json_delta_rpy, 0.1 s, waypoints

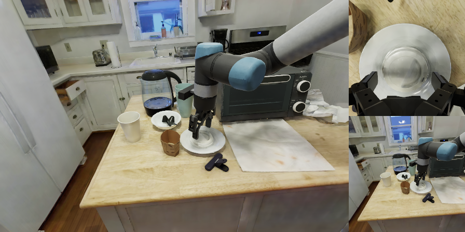R 647 81 53, 6 1 -100, 18 -98 0, 85. Camera 319 460 405, 69 -53 -49, -64 -76 -7

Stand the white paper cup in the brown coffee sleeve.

{"arm": {"position": {"x": 5.5, "y": 7.1, "z": 27.6}, "rotation": {"roll": -0.1, "pitch": -0.3, "yaw": 0.0}}}
